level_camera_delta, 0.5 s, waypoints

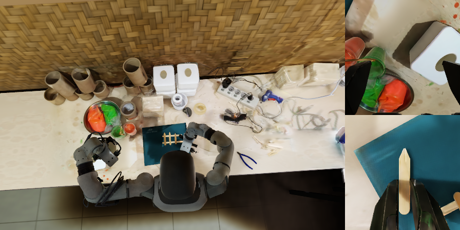R 65 1074 141, -20 85 -49, -92 1 38, 11. L -314 896 109, 0 100 -1, -72 0 -69, 81. Camera 1089, -1 95 30, 100 1 0

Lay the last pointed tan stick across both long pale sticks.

R499452516482582516489 L500500500500500500501
